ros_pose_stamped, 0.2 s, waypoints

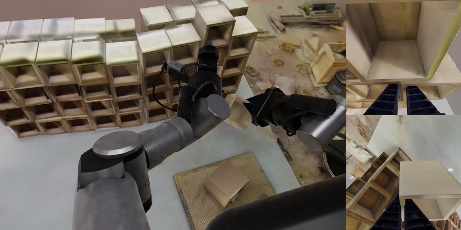R 470 -213 169, 74 7 -67, -53 67 -52, 7. L 613 -114 311, 93 -36 0, 0 0 100, 14. Camera 51 188 806, 55 -20 -81, -29 -96 4
right_pose: {position: {x: 0.4695, y: -0.2129, z: 0.1695}, orientation: {x: -0.383, y: 0.829, z: -0.133, w: 0.385}}
right_gripper: {position: 0.0069}
left_pose: {position: {x: 0.6125, y: -0.1138, z: 0.3106}, orientation: {x: 0.584, y: 0.398, z: 0.399, w: 0.584}}
left_gripper: {position: 0.0144}

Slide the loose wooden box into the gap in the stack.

right_pose: {position: {x: 0.4768, y: -0.1888, z: 0.1744}, orientation: {x: -0.467, y: 0.736, z: -0.179, w: 0.456}}
right_gripper: {position: 0.0000}
left_pose: {position: {x: 0.6124, y: -0.1136, z: 0.3102}, orientation: {x: 0.587, y: 0.398, z: 0.399, w: 0.582}}
left_gripper: {position: 0.0000}
